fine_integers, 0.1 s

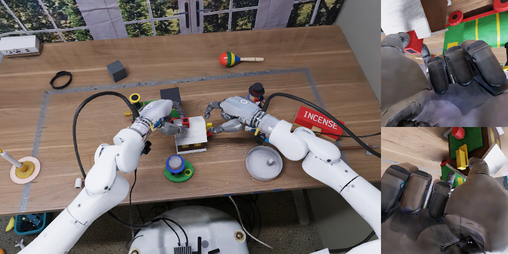R 496 -131 99, 11 59 -80, -98 -6 -18, 33, tips -46 -148 227, -42 -188 227, -17 -148 123, 4 -150 118, 19 -160 112. L 496 -48 124, 1 -49 -87, 100 9 -4, 20, tips -66 145 222, -67 175 223, -34 144 125, -13 145 122, 3 153 113. Camera 44 12 879, 50 -9 -86, -17 -98 0
49581,-13063,9866,-19124,17031,4362,3263,-4608,-14751,22678,-4225,-18845,22692,-1665,-14845,12281,377,-14981,11772,1895,-16006,11180,49607,-4793,12351,18420,20263,-5266,1988,-6589,14516,22192,-6651,17505,22288,-3443,14405,12452,-1268,14488,12191,341,15262,11337

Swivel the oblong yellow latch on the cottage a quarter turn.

49583,-13047,9859,-19119,17019,4364,3504,-4600,-14768,22674,-4195,-18756,22671,-1665,-14845,12281,377,-14981,11772,1895,-16006,11180,49389,-4979,12215,18516,20199,-5302,0,-6583,14516,22189,-6639,17479,22282,-3443,14405,12451,-1268,14488,12191,339,15268,11332
